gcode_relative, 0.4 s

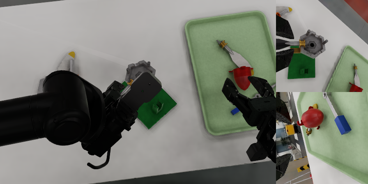R 459 -257 107, 86 17 -48, -6 97 24, 67. L 414 58 202, 53 -18 -83, -70 -65 -31, 24. Camera 151 55 1082, 28 -3 -96, -10 -99 0

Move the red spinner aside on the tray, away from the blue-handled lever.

T1 G91 G1 X-0.2 Y-20.8 Z-25.8 A-3.8 B2.6 C-0.6 S67.9
T2 G91 G1 X0.0 Y0.0 Z0.0 A0.0 B0.0 C0.0 S24.3
